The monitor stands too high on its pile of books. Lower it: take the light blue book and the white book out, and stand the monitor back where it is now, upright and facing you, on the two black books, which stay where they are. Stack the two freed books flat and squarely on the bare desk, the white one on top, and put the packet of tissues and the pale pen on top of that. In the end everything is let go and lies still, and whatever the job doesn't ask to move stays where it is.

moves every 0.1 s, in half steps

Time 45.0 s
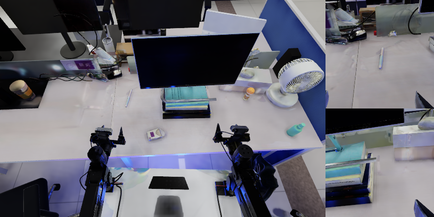C559 R576701346497512599599512501088 L432705347509514599599503490088

L501506511494500501500
L503512525492502501500
L504504536492502501493
L505494542494502501493
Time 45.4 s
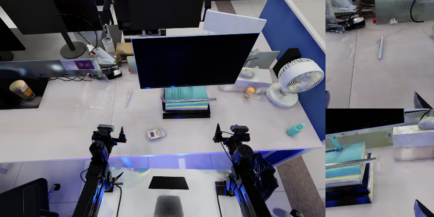C559 R576701346497512599599512501088 L433711351509525596599502490084

L507492546494504501491
L506494551493504502495
L509500560490504503491
L511504567486506502493
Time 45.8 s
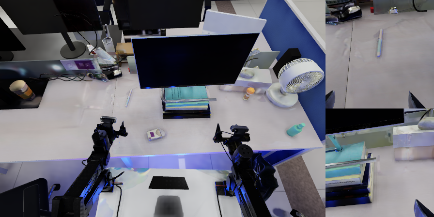C559 R576701346497512599599512501088 L434714360510536593599502488073

L510510571483506502488
L510512574483506502491
L510512561486504502495
L510512561483506502489
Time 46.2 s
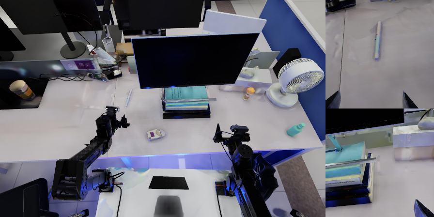C559 R576701346497512599599512501088 L435718373512548587599502486061

L510518561480506502490
L508520557480506502494
L508518545483504502500
L507512536487504500492
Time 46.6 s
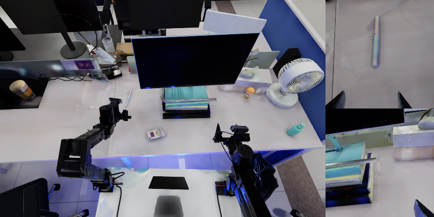C559 R576701346497512599599512501088 L436722383512558580599501484052

L508510529490504500492
L507508523490504500500
L507504521493504499500
L506502518494504501500
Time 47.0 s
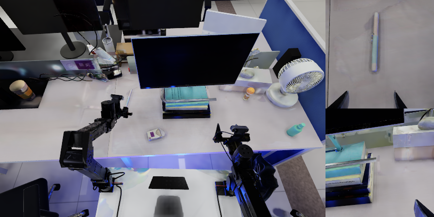C559 R576701346497512599599512501088 L436724387513563576599500483046

L506502515
L506500515496502499500
L505500517496502499500
L505500514
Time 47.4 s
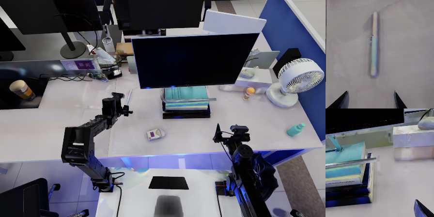C559 R576701346497512599599512501088 L437726390513566574598500483046

L503498505
L503496502
L503492502
L505492504
L503492502
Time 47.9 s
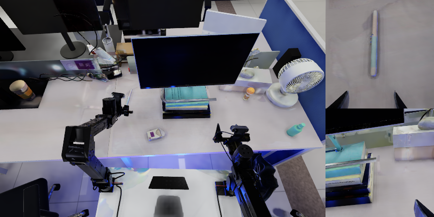C559 R576701346497512599599512501088 L437726390513566574598500482046

L503494502
L502496501
L500496503
hold
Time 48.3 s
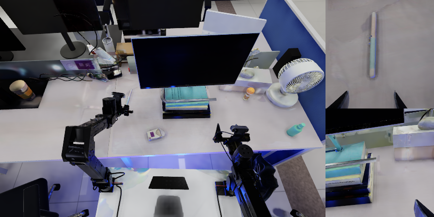C559 R576701346497512599599512501088 L437726390514566574598500482046

hold
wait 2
L502516517
L504532536
L508548552499498502500
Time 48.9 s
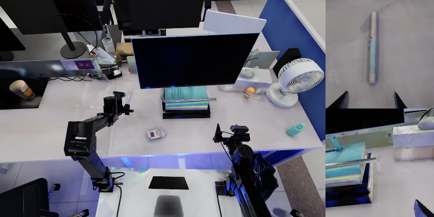C559 R576701346497512599599512501088 L438728393514566573598500482046

L510548559
L504534544502496501500
L501528531
L499528530
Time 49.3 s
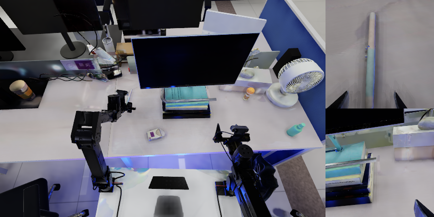C559 R576701346497512599599512501088 L439737402513567573598500482046

L502534527
L501534521
L500520513503496500460
L499508507503496500460
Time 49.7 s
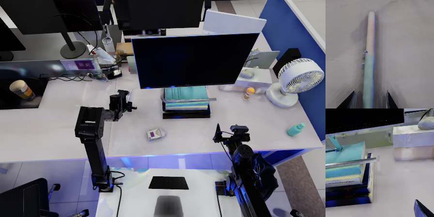C559 R576701346497512599599512501088 L440741405513566574598500482021

L498508499499496502470
L497508498497498500490
L497510498497498500491
L498510496497498500491
L498508496497498500491
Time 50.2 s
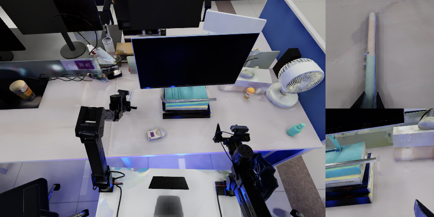C559 R576701346497512599599512501088 L440741406513565574599500483010

L498486496
L497464498
L499462502499512502491
L500464513503526500491
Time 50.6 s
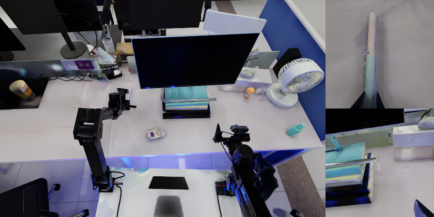C559 R576701346497512599599512501088 L439737406515567572598500480010

L503478512503538500491
L507484511503544500491
L509492507503548500491
L508494506501548498491
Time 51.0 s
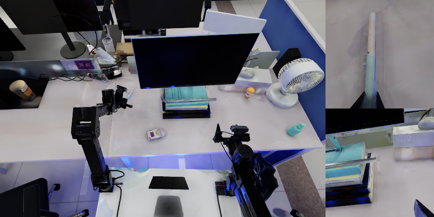C559 R576701346497512599599512501088 L439735408530567568592499460010

L509492507503548500491
L509492507503548500491
L511494506501548498491
L509496505501548498491
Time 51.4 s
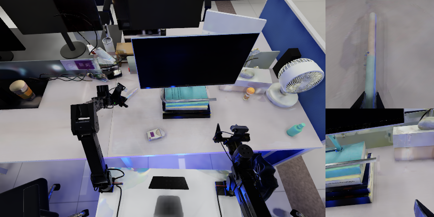C559 R576701346497512599599512501088 L439735410549567556576498435010

L509496502501542498491
L508494499502538497491
L508492496502524497491
L508492496502512497491
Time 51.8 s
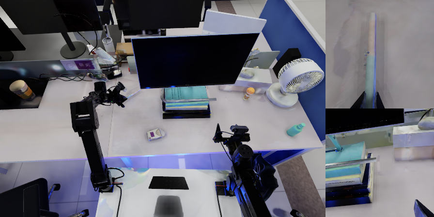C559 R576701346497512599599512501088 L439736411558567546563498423010

L510490497502506497491
L508490499502504497491
L508490499502504497491
L507490501502504497491
L507490501
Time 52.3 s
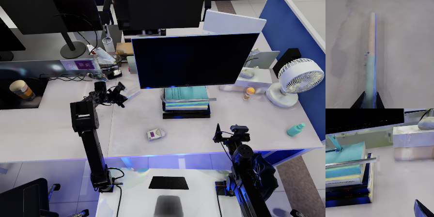C559 R576701346497512599599512501088 L439735411559567545562498422010

L504492501
L503496500
hold
hold
R507494508500496500500 L500510500
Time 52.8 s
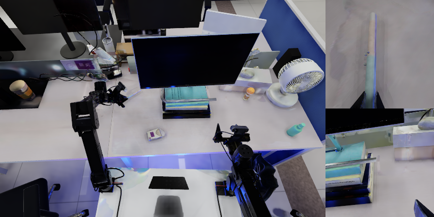C559 R576701346497512599599512501088 L440735410560566545562498421010

R515488514501494498500 L500524500
R515476520504490498500 L499534502
R511468521507488498500 L500542500
R513468523507486498500 L500528500500500500521
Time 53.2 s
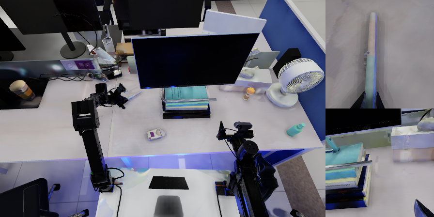C559 R581699349494513599599512504088 L440739410560566545562498421012

R514470521507486498500 L500516500500500500521
R517468524507486498500 L500508500501500498516
R517466526507484498500 L500508500
R521464529507484498500 L492486494500500500507
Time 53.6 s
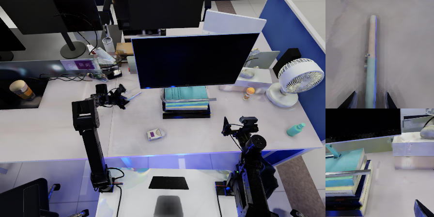C559 R585695354487512598599513511088 L440740411561565545561498421031

R522462530508482496500 L484464488499500502507
R524462531507482495500 L478438483499500502512
R523462528507482495500 L479424481500500500509
R518470522505486497500 L484438482498500499505
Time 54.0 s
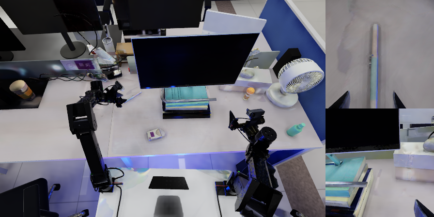C559 R591690360479510597597511520088 L436729408560566546561499421044

R525468530505484497500 L496442476503498492508
R535462540505480497500 L503438470507496488507
R541454545507478495500 L516428467514494483510
R538456542507476495500 L522426469518490481507
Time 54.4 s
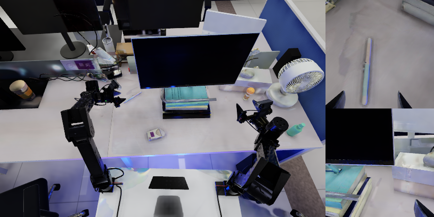C559 R599683368469508595595509531088 L438717402563558551563498423055

R526468528505482497500 L519448479515492484500
R526470528504482498500 L519448482515492484507
R531464535504480498500 L523444474515492481507
R526472528502484497500 L519450482514494485500
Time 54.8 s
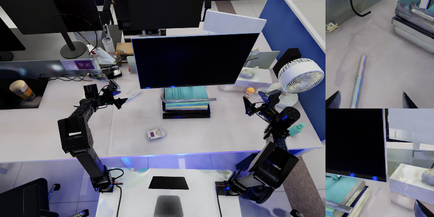C559 R605677375459505591591507541088 L442707397566547559567499425063

R526474525501484498500 L519446482515494484506
R531470532501482498500 L520444475514492483506
R524478524500486500500 L518452481511494486500
R523480523500486500500 L519448482514492485506
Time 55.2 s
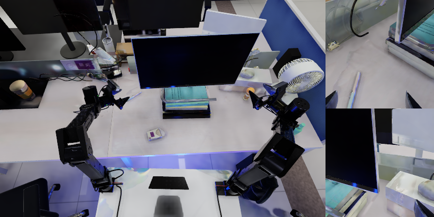C559 R611672381451505587587505549088 L445698393568535564569498428070

R528474529503482500500 L520446475514490483506
R523478523503486500500 L515452484513492487500
R512482520500484500500 L513450487514490485507
R509476527501480498500 L517448478514488483507
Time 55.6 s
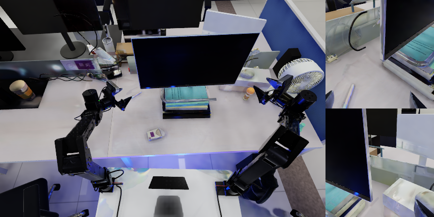C559 R615667387443503582582503557088 L450689388569524569571497430079

R507482523500482500500 L515448481514490485500
R488490529499478502500 L514442483518488484507
R473488537499474502500 L515442481519486479507
R474492530499480502500 L513450487515488484500
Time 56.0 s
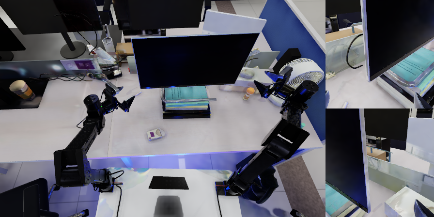C559 R614665393433503574574502567088 L454679383568509573573497432087

R474498520498484503500 L514452511509490489500
R475500516498484503500 L517458526502492494500
R472500516499484502500 L521458529502492497500
R475498513499486502500 L515470527498492499500
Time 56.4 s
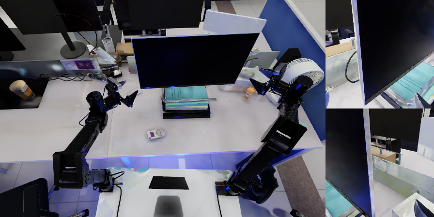C559 R610666397427503568568503573088 L459671385567504574574497433087

R480496510500490500500 L510480526498494499500
R485496506500492500500 L506486525498494499500
R488498503499494502500 L504490521498494499500
R490500503499494502500 L502490520498494499500
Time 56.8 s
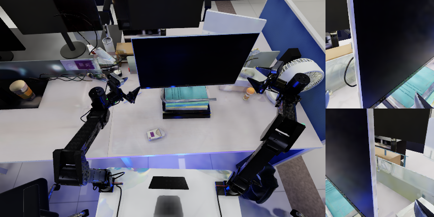C559 R607665399424503565565503576088 L461668388567505574574497433087

R492498504 L501490518498494499500
R492498504500494500500 L501490518498494499500
R490496503 L502490517500494500500
R490496503499494502500 L500492516500494500500
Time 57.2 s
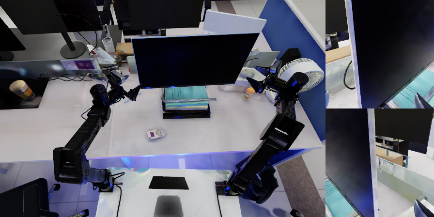C559 R605665400422502563563503578088 L463666390567505574574496433087

R494496501 L497496513500494500500
R496498499 L494498511500494500500
R498498499 L493500509
R498498499 L494500508
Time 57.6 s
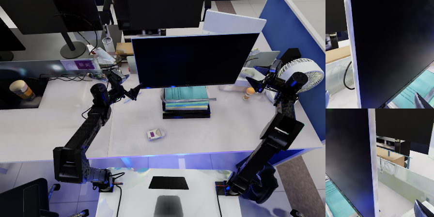C559 R605665400421502562562504579088 L463666390567505574574496433087

L494498508
L494498508
L497498508
L499500504
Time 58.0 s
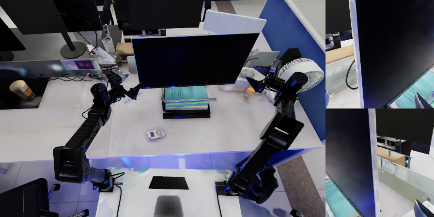C559 R605665400421502561561504579088 L463666391565505576576496435087

hold
hold
hold
R489500507500492500500 L512498514
R476500514500486500500 L525498527
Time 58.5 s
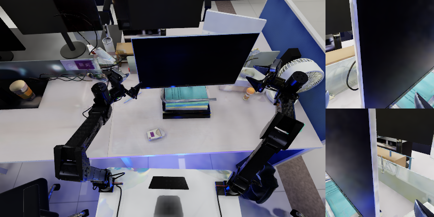C559 R604665400420502559559504580088 L464666393565505576576496435087

R463502522500478500500 L536498536
R459502524500474500500 L536498538
R475502516499482502500 L522498524
R477504513500490503490 L517500521500500500490
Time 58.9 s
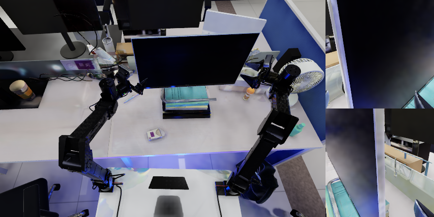C559 R597665404412503548548505588086 L470666399565506576576496435085

R477504513500492503490 L517498521501500498490
R473504515500492503494 L518500522500500500494
R483506509 L512498514
R487504507502496501489 L509498512500498500491
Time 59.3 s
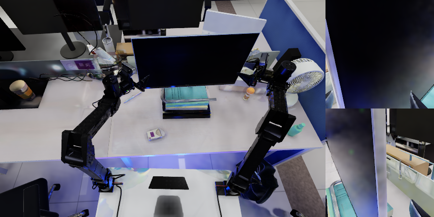C559 R593665406410502544544505590076 L473666402565505576576497435076

R489504507502498501489 L510504510498498499491
R487504507502496501494 L510504510498500499495
R485504506 L509500512
R487504507 L509498512
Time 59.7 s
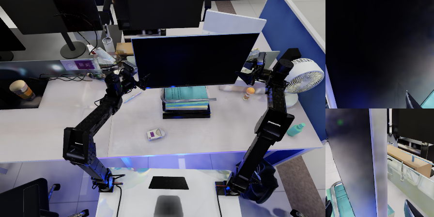C559 R590665407409502542542505591068 L474666404565505576576496435069

R487504507502498501500 L510498510
R492504507 L508498506
R498504503502500501460 L503498502500500500460
R500504503500500500460 L500498500500500500460
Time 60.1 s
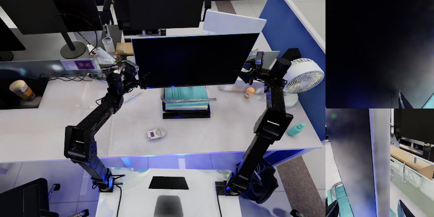C559 R588665408409502541541505591055 L476666405565505576576496435055

R502504501500500500460 L499500502500500500460
R502504501500500500464 L491500508498492499460
R498502493500496503475 L491500508498492499460
R498502493498496503476 L491500508498492499460
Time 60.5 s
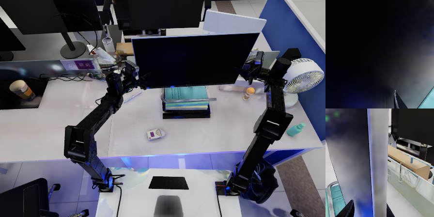C559 R589665409409502542542503591025 L476666404568505573574497432046

R498502493498496503476 L494500508498492499490
R498502493 L494500508498492499490
R498502493 L491500508498492499490
R498502493 L491500508498492499490
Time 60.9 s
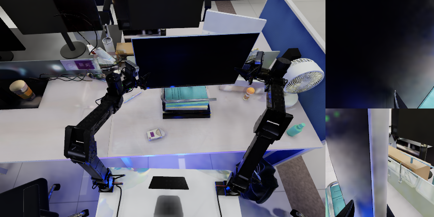C559 R589665409409502542542502591024 L476666404568505574574497432046

R498502493 L492500507498492499490
R498502493 L492500507498492499490
R498502493 L492500507498492499490
R498502493 L491500508498492499490
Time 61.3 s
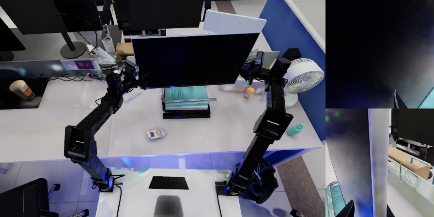C559 R589665409409502542542502591024 L476666404568505574574497432046

R498502493498496503490 L491500508498492499490
R498502493498496503490 L492500507498492499490
R498502493498496503490 L492500507498492499490
R498502493498496503490 L491500508498492499490
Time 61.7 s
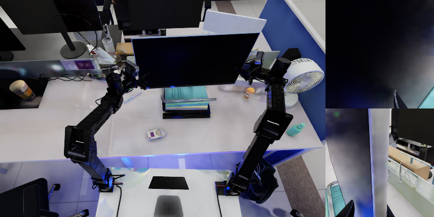C559 R589665409409502542542502591024 L476666404568505574574497432046

R498502493498496503490 L491500508498492499490
R498502493496496502490 L492500507498492499490
R496488492503496500490 L491470505508492499490
R496474489510496497490 L490440503521492499490
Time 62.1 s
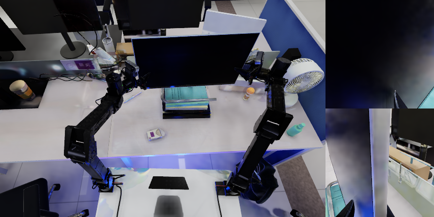C559 R589665409409502542542502591024 L476666404568505574574497432046

R494466488514496495490 L492424501527492498490
R494454485519496492490 L490396497538492497490
R491442483526496490490 L489368491548492497490
R490432480530494488490 L487344487556492496490
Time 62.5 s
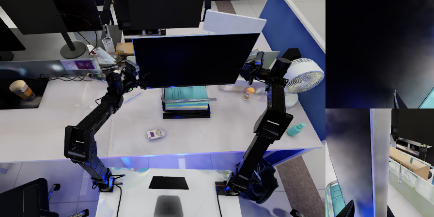C559 R589665409409502542543502590024 L477666404568505574574498432046

R489432481528494487490 L485348486555492495490
R488434483530494488490 L484354485555492495490
R487436485530494488490 L483356486555492495490
R487436485528494487490 L483356486555492495490
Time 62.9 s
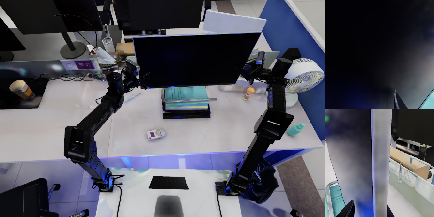C559 R590665409410502543543502590024 L477665404568505574574498432046

R487436485528494487490 L483356486555492495490
R487436485528494487490 L483358486555492495490
R486420482528496487490 L483340486553494493490
R486408482523498490490 L484334485547494491490
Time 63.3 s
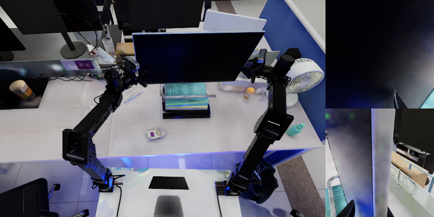C559 R589659408409502541540494591023 L477656404567500574574507433046

R472408481516500492490 L471350482537494488490
R458418480511500496490 L458370480531494489490
R434448481507500498490 L433402478527494491490
R420478486504500501490 L419432480522492494490
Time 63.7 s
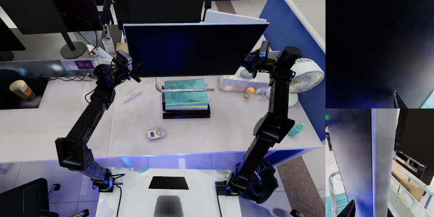C559 R582646404408502540540486591023 L470643400568495573573512433046

R432500493 L433454485518492494490
R434502497502500504490 L434468487515492494490
R429496493505500504490 L429472487515490497490
R434488494 L436468488517492495490
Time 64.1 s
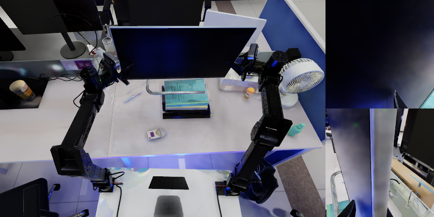C559 R570647402407501537537487592022 L458643397567496574574513434046

R432482493506504502490 L434468487515492497490
R429484493506504502490 L429478487514492498490
R434488497506504502490 L436482491513492500490
R431490497505506504490 L432488493512490501490
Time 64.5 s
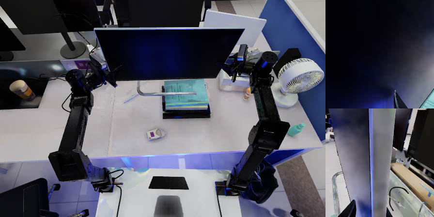C559 R559646398406500535535486593021 L446642393567495574574513434046

R430488496505506504490 L429496493508490503490
R436484498508506503490 L437496493508490503490
R431480497508506503490 L434500494508490503490
R429478493509508505490 L428508495505490504490
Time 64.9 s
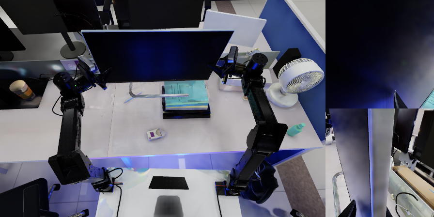C559 R547646396406499534534487593021 L435642390566496575575514435046

R434478497509508505490 L436510498505492504490
R432472495512508504490 L433514498503492505490
R431468494513508505490 L428516497502492507490
R435468495513508505490 L434518499501492506490
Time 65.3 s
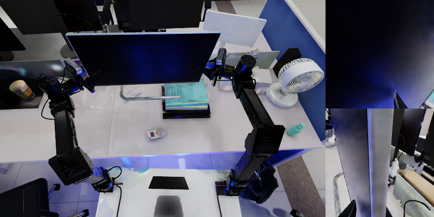C559 R535646393405499532532487594021 L423643386564498576576514436047

R432464495515510507490 L434520499501494506490
R431462494514510508490 L430518499499494504490
R437460496514510508490 L438516498501496506490
R435456495515510510490 L435518495499496504490
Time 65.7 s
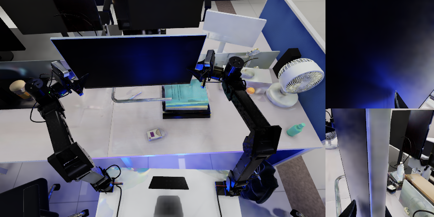C559 R524646391405498531531487594020 L411644384563500578577513438048

R434454494515510510490 L431520494
R438456495515512510490 L439518493499498504490
R438456495517512511490 L438522492499498504490
R438454495517512514490 L433524491499496504490
